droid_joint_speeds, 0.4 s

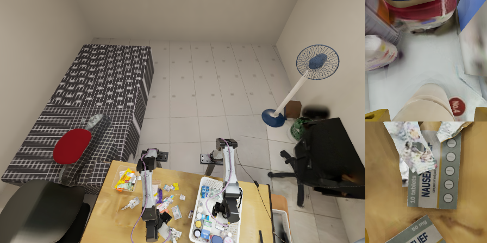R joints 11 126 104 -52 -17 -43, 471 -92 64, 21 34 -92, 84 -55 -1, 88. L joints 3 96 82 -48 10 17, 412 223 163, 47 -14 -87, -28 -96 0, 54. Camera 482 18 1269, -54 -3 -84, -6 100 0

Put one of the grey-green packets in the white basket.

[0.05, 0.18, -0.07, 0.25, 0.00, 0.03, 0.15, 0.04, -0.19, 0.17, -0.37, 0.01, 0.02, 0.41]
